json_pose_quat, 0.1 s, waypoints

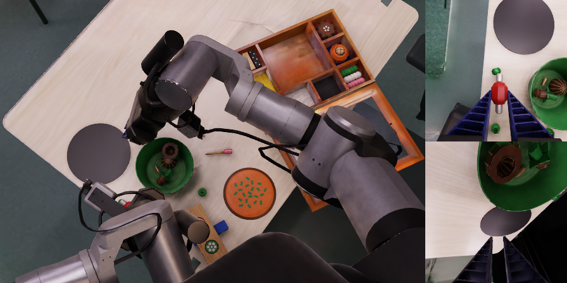R 488 -33 77, 14 43 -89, -72 66 20, 19. L 348 39 58, 46 11 -88, 41 -91 10, 26. Camera 136 -16 1105, 23 -14 -96, -54 -84 0
{"right": {"position": [0.488, -0.033, 0.077], "rotation": [0.148, -0.372, 0.899, 0.175], "gripper": 0.019}, "left": {"position": [0.348, 0.039, 0.058], "rotation": [0.001, -0.946, -0.216, -0.241], "gripper": 0.026}}

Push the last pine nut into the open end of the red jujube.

{"right": {"position": [0.487, -0.033, 0.078], "rotation": [0.149, -0.377, 0.897, 0.175], "gripper": 0.018}, "left": {"position": [0.338, 0.022, 0.033], "rotation": [0.008, -0.950, -0.070, -0.305], "gripper": 0.000}}
